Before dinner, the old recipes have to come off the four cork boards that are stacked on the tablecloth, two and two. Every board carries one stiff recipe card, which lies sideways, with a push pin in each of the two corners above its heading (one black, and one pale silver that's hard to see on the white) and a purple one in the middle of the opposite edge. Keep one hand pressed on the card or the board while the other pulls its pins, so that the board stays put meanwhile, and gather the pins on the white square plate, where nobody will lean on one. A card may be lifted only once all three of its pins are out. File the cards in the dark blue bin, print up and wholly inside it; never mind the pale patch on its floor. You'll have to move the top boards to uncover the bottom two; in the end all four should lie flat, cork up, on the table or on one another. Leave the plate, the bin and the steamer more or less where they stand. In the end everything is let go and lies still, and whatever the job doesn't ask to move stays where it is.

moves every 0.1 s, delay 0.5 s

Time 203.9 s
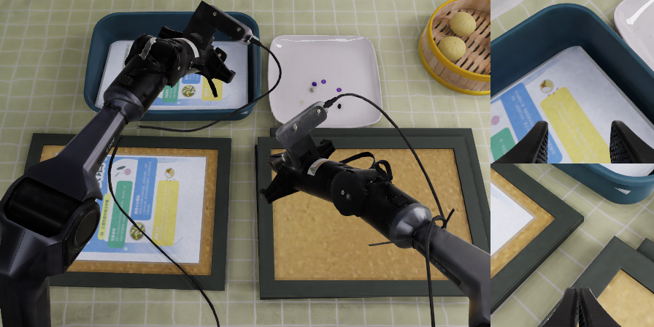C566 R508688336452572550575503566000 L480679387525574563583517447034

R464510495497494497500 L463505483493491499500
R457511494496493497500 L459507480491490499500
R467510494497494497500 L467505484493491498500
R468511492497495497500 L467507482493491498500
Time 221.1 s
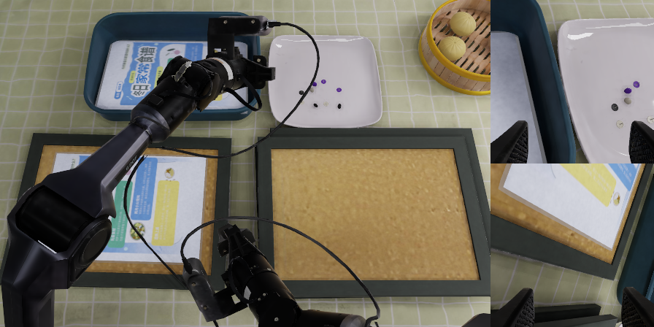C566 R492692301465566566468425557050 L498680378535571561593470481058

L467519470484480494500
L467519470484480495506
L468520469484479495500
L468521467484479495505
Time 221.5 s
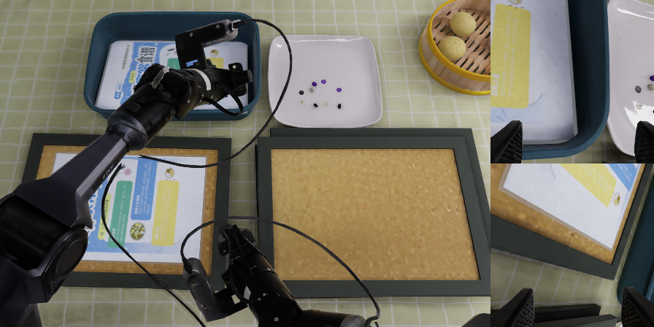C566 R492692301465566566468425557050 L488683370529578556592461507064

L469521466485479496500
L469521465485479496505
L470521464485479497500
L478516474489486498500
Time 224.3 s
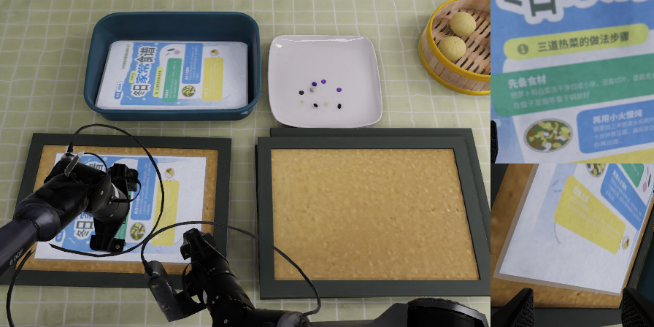C566 R477702302464566566468425558050 L444707316502599513512487598094

R496508499 L494505485494496501500
R498506500 L495505488495497501500
R500504500 L496504490495498501500
R501503501 L497503492495499501500
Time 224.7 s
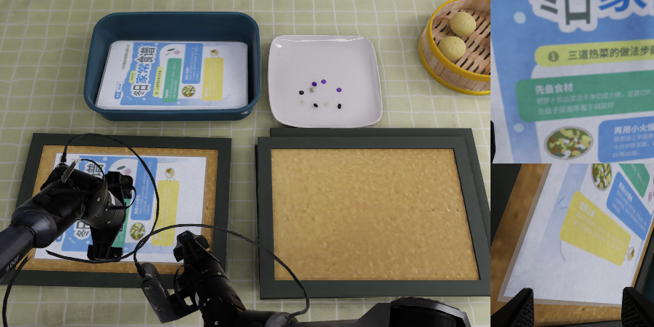C566 R474704302464566565468425558050 L443708313502599511507489599095

R501503501 L497503492496499501500
R502503501 L497503492496499501500
R502503500 L497503493496499501500
R501502500 L497503494496499501500
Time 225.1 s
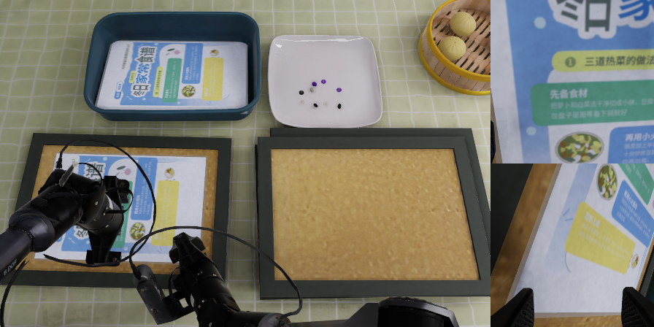C566 R472706301464567565468425558050 L442708311501600510504490599095

L498502495
L499502497
L500502499
hold
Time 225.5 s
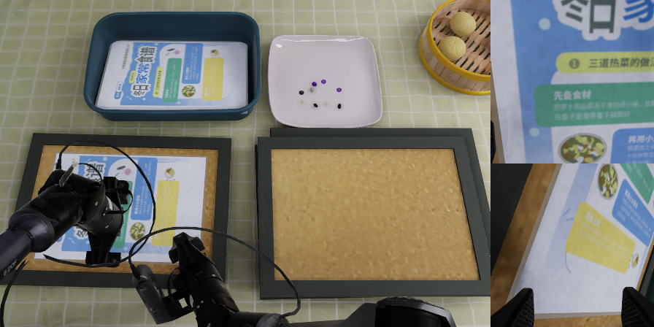C566 R473706302465566566468425558050 L442708310501600508504492600095

hold
hold
hold
hold
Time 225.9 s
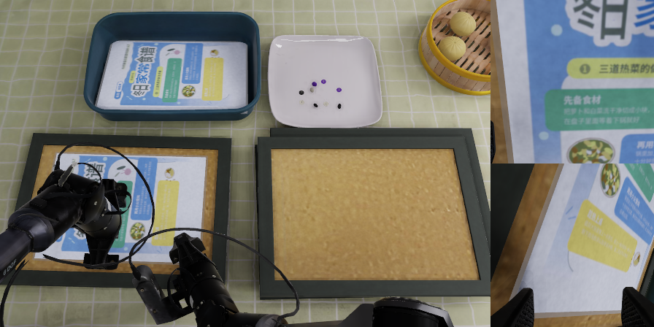C566 R473707302465566566468425558050 L441709309500600506503494600095

L500503500
L500506499
L500509499
L501510500
L501509501
L501508502
L501508502
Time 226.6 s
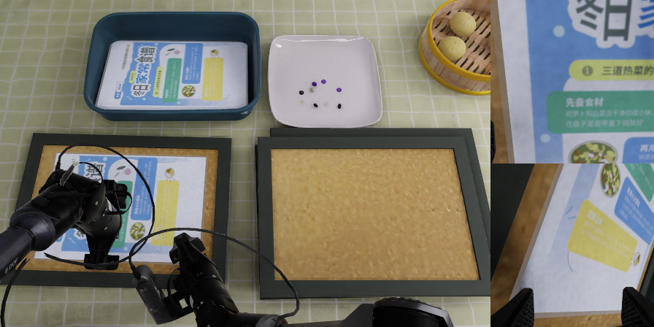C566 R473707302465566566468425558050 L441710309499600505503495600095

L501508502
L501506502
L501504502
L501504502
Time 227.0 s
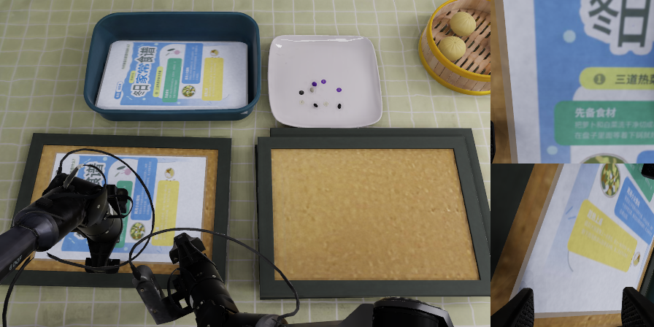C566 R473707302465566566468425558050 L440712308499600504503496600095

L501504502
L501504502
L501504502
L501504502
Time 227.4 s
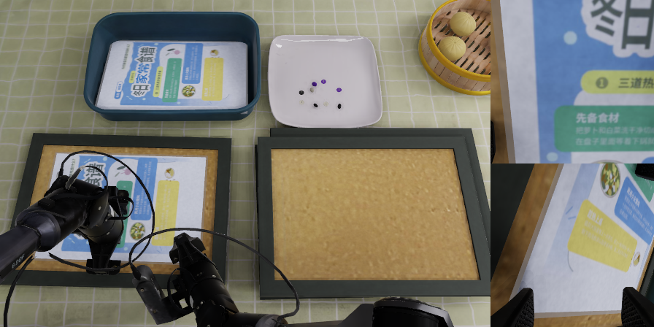C566 R473706302465566566468425558050 L441714308499600504503496600095

L501504502
L501504504
L501504506
L501504508
L501504511
L501503514
L501503516503501499500
L501503518504501499500
L501503518504501499500
L502503518504501499500
L502503519504501499500
L502503517504501499500
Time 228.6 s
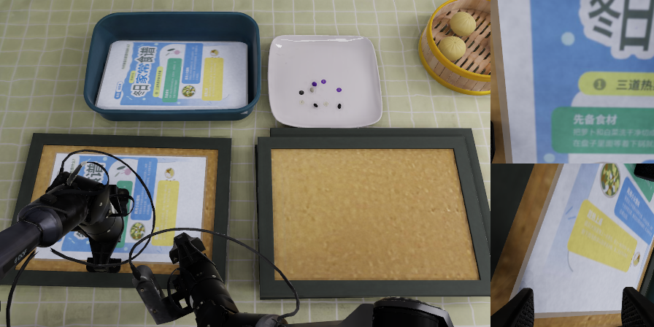C566 R473706302465566566468425558050 L440714309499600502502498600095

L502503516503502499500
L502503515503502499500
L502503515503501499500
L502503514504501499500
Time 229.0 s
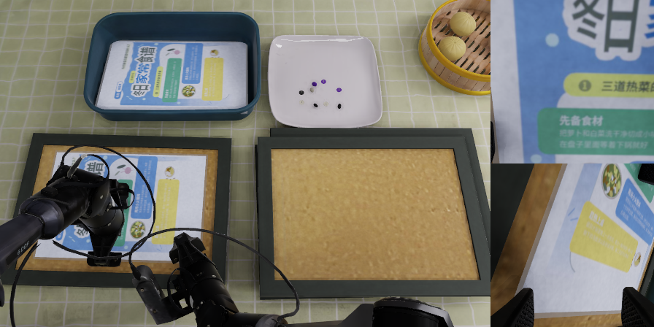C566 R473706302465566566468425558050 L440714312499600502501498600095

L501503513504501499500
L501502510503501499500
L502501508503501499500
L502501507503501500500
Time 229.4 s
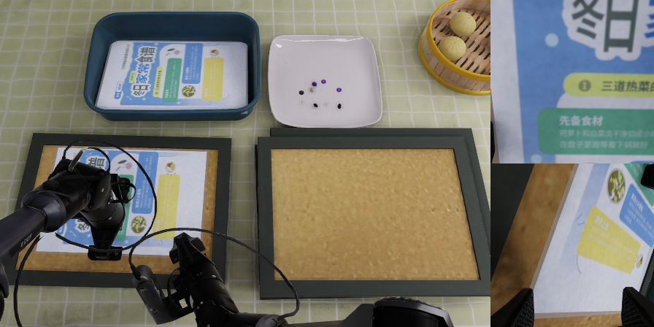C566 R473706302465566566468425558050 L440714314499600502502498600095

L502500507503501500500
L502499507503501500500
L502498508503501499500
L502497509503501499500
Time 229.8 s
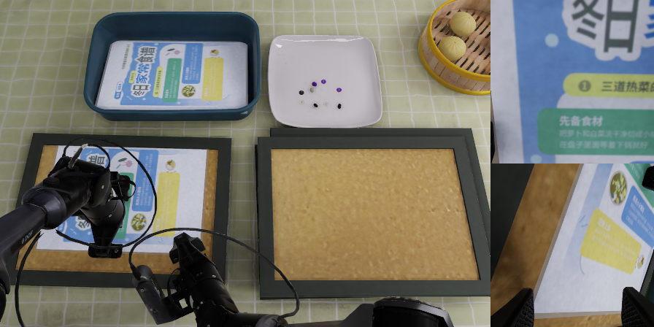C566 R473706302465566566468425558050 L440714314499600502502498600095

L502496509503501500500
L502492510503501500500
L502487512503501499500
R498500505 L502483513504501499500
R495500511 L502481513504501499500
R492501518 L501482512504501499500
R491502521 L501483512504502499500
R491502519 L501486511504502499500
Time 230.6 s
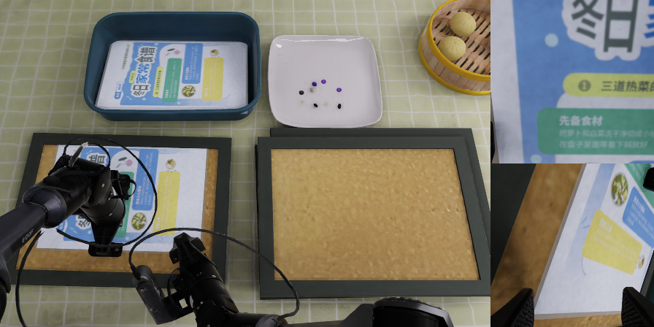C566 R473706302465566566468425558050 L441713315499600502502498600095

R492502514 L502488510504501499500
R493502511 L502489509504501499500
R494502509 L502490509504501499500
R495502509 L502491509504501499500
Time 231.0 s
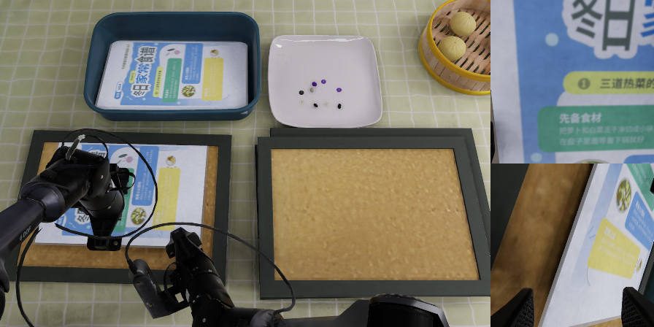C566 R471706306466566567469425558050 L440709317499600502502498600095

R496502509 L502491508504501499500
R497502509 L502492507504501499500
R497502509 L502492507504501499500
R497502507 L501494506503501499500
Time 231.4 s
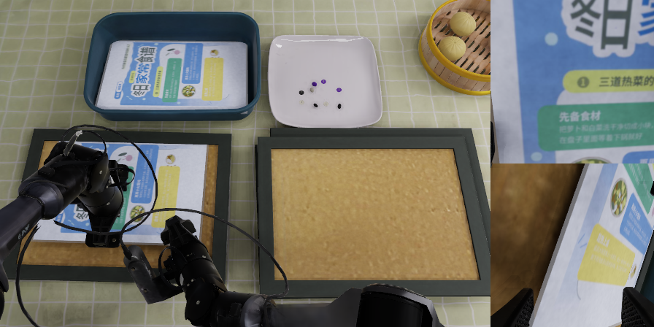C566 R468707310465565567468424557050 L440708318499600502502498600095

R499501504 L501496505
R499502502 L501498503
R500502500 L500499502
L500499501
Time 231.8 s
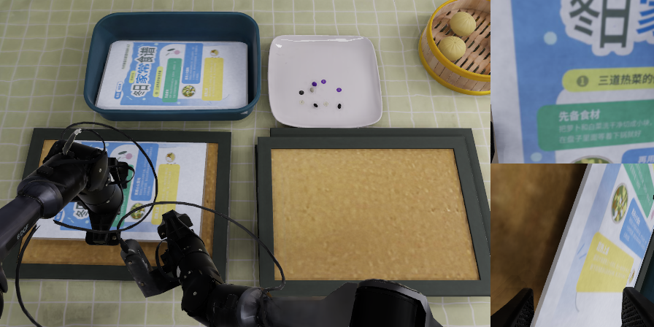C566 R467707313465565567467424557050 L441707319499600504502496600095

hold
hold
hold
hold
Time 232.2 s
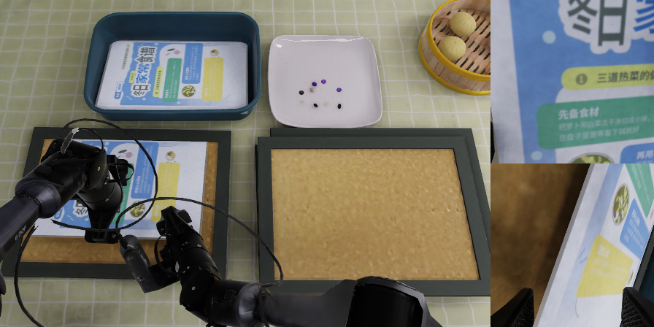C566 R467707314465565567467424557050 L441706319500600504503496600095

hold
hold
L498495490
L496490480
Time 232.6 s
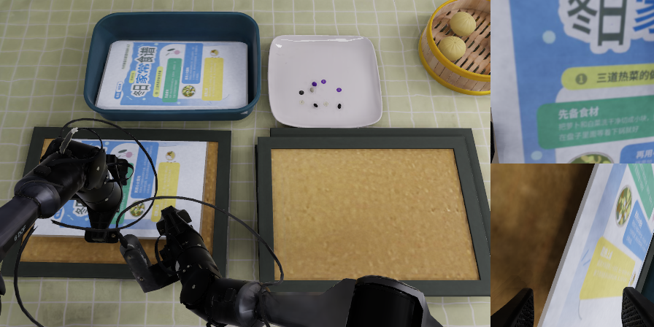C566 R467707314465566566467425557050 L441706319500600505503495600095

L486488470502500500460
L477490463502501501460
L476494466501501501472
R501495500499501502491 L471498471504502502478
R502490500499502505491 L466501475506503502485
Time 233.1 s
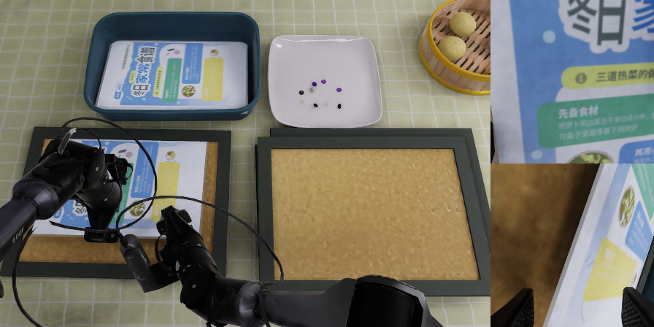C566 R467707314465566566467425558050 L441703319501600508503492600095

R502488500499502506495 L464503477507503503492
R503482501500503508486 L465505477509504504486
R502479502500503509486 L466507474510504506487
R502479502500502509493 L470508475509503506492
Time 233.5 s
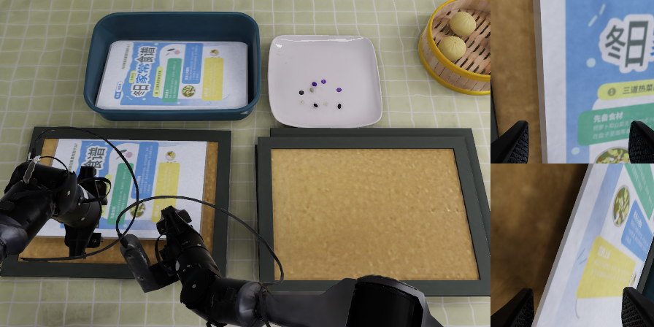C566 R467707314465566566467425558046 L433699310501599514503486599049

R502475505500503511487 L473509475508503507490
R502474506500503511487 L477509477507502508491
R502479505500502509493 L485508482505502506495
R502480506500502509492 L493507489502501503500
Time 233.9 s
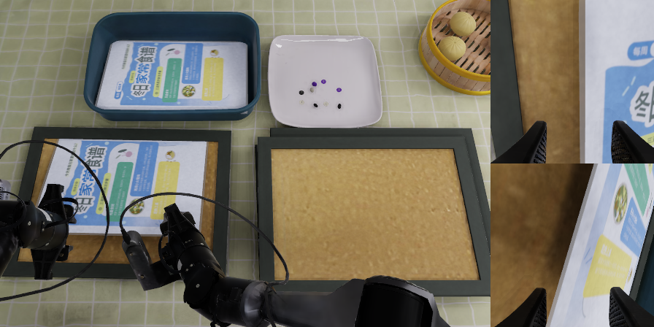C566 R467703314462564567474424559029 L420698304498597525507475597030

R501482506500502508492 L498505494
R501482506500502508500 L501505496
R501486504500501506500 L502506496
R500488504500501505494 L502506496
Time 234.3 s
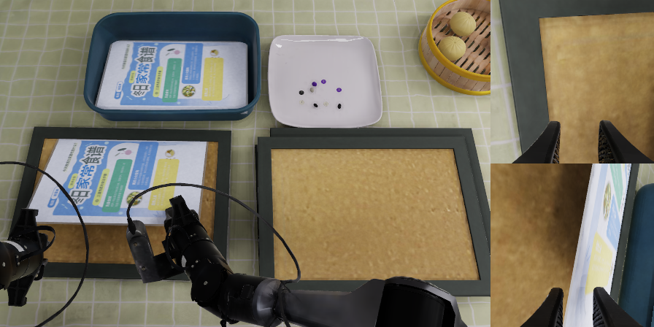C566 R467696315458560568485422560016 L412700298491593535510466593021

R500489504501501504495 L502506496
R500490504501500504500 L501504497
R500494503500500503500 L501503498
R499493502500500504500 L501502499
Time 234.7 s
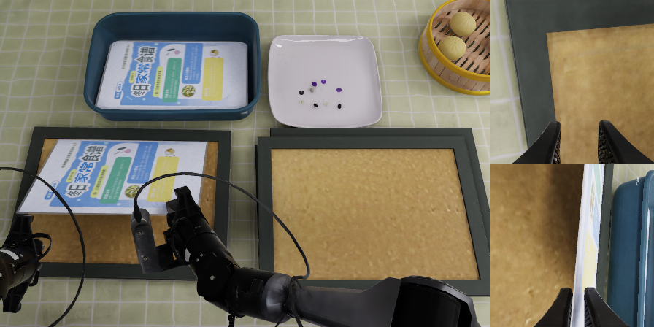C566 R468692317455557569492421561006 L411700297490592537512464593021

R499493502499500504500
R499495501499500503500
R499497499
R499498499
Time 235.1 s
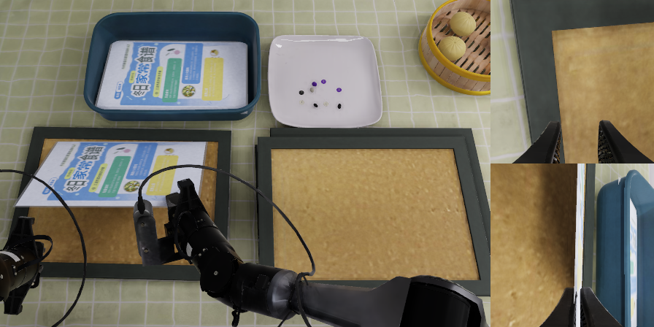C566 R468688319454554570497420560001 L411701296490593536511465593021

R499498499
R499498499
R499498499
R499499498
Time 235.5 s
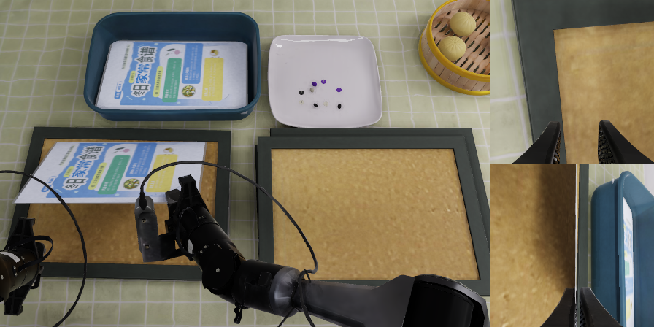C566 R468687320453553570498420560001 L411701296490593536511465593021

R500499499
hold
hold
hold
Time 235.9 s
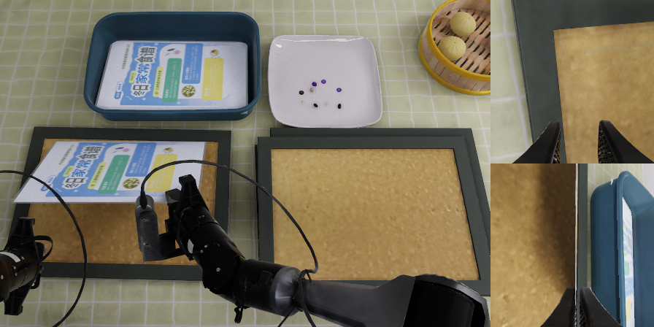C566 R468687320452553570499420560001 L411701296490593536511465593021

hold
R501488497
R502476495501501500500
R505457491
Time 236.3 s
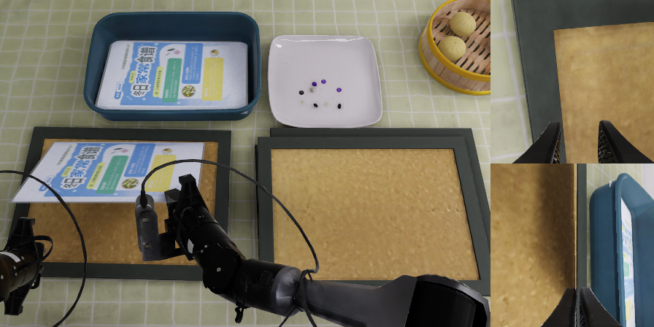C566 R467686320452553570500420560001 L411701296490593536511465593021

R507441489503502500500
R508436494502501499500
R510440501499500499500
R507456517
R504468530498499499500
R503477538499499499500
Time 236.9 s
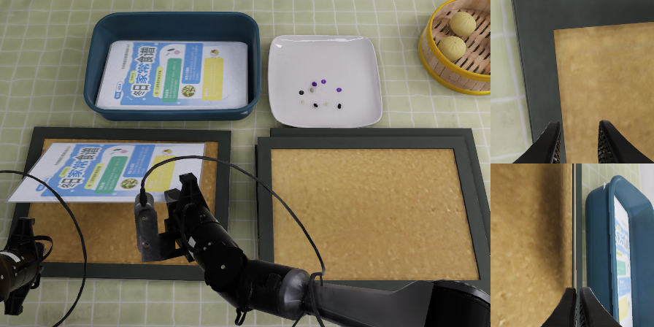C566 R468677317451553570501421561001 L411701296490593536511465593021

R503483542500498499500
R499488542501497500500
R498490543501496501500
R499493543502496501500
